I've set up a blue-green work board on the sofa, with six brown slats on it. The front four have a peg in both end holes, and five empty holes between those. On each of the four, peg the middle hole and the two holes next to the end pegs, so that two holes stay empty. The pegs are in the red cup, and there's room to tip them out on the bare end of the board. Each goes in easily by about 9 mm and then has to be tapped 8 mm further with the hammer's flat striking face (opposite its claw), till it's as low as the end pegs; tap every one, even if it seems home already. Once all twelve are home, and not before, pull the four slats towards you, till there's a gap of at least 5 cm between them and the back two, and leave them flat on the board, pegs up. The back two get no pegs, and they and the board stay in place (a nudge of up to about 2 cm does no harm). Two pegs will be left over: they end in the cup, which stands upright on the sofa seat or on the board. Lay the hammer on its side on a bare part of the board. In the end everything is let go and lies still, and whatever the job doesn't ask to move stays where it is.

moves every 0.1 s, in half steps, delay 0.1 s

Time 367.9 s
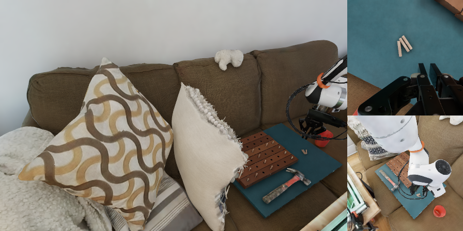C537 R691693467490599490413496549013e685534409

R521480480512486490500
R521480482512486490500
R519482480510486490500
R517482481509488492500
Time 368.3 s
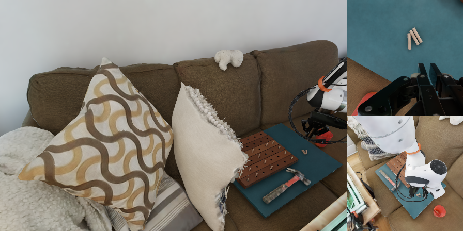C537 R695693468496600495410498544013e684533409

R513482481509488492500
R513482481509488492500
R509482480507490493500
R502480479505492495500
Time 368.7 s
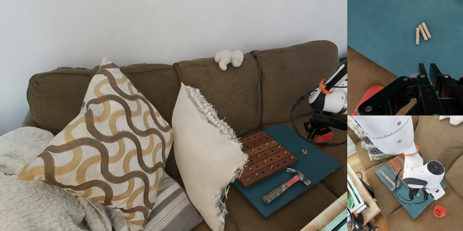C537 R698694468499600498409500541013e684533409

R496480480504494497500
R492480481504494499500
R492480481
R492480481
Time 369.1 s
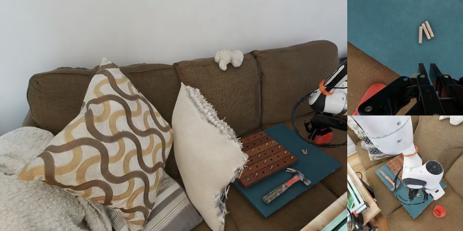C537 R698693468500600500408500539013e683532409

R492484479
R492488481
R495496485
R496500491
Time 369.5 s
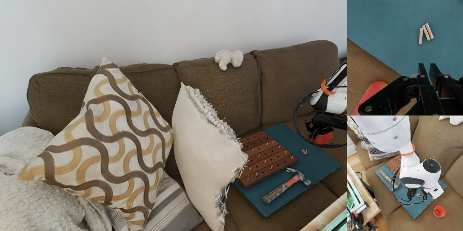C537 R698691465501600500407501538013e683530408

R498504498
R498504502
R499504504
R501504504
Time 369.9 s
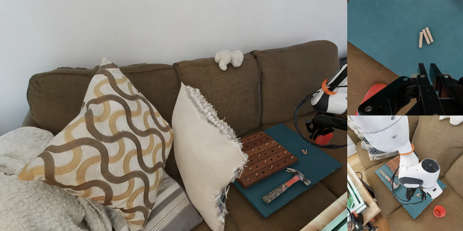C537 R697691465500600500407500538013e684530408

R501504504
R501504504
R499504504
R499504504
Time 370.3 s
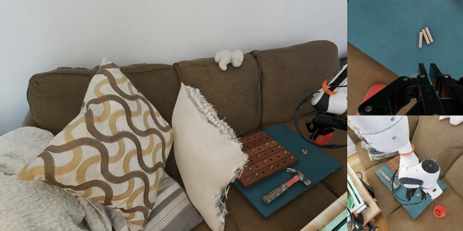C537 R697691465500600500408500538013e684531408

R501504504
R501504504
R501504504
R501524504
R500542502
R500560500
R500572498
R500576500
R500576502
